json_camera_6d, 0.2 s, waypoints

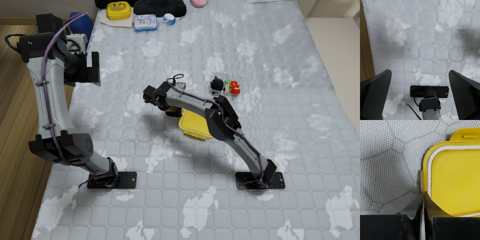R -1 -29 985, 36 0 93, 92 17 -36, 2. L -333 -133 715, -3 1 100, 100 -1 3, 87. Camera 889, 1 -46 -89
{"right": {"position": [-0.001, -0.029, 0.985], "rotation": [0.158, -0.986, -0.059, 0.918, 0.169, -0.358], "gripper": 0.002}, "left": {"position": [-0.333, -0.133, 0.715], "rotation": [-0.009, -1.000, 0.005, 1.000, -0.009, 0.028], "gripper": 0.087}}

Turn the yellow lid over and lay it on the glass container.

{"right": {"position": [0.004, -0.040, 0.964], "rotation": [0.175, -0.982, -0.068, 0.931, 0.188, -0.312], "gripper": 0.000}, "left": {"position": [-0.332, -0.133, 0.715], "rotation": [-0.009, -1.000, 0.005, 1.000, -0.009, 0.027], "gripper": 0.087}}
